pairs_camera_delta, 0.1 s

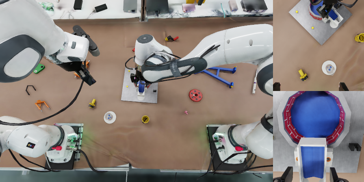R 34 -37 875, -1 53 85, 100 8 -4, 58. L -202 -65 562, 12 28 95, 64 71 -28, 85. Camera 930, -3 -33 -94

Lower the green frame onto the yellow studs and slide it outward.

R: position x=+1 y=-11 z=-22 rotation rx=-1.4 ry=+0.2 rz=-0.6 grip=+1 | L: position x=-42 y=-11 z=+23 rotation rx=+0.8 ry=-2.5 rz=-5.6
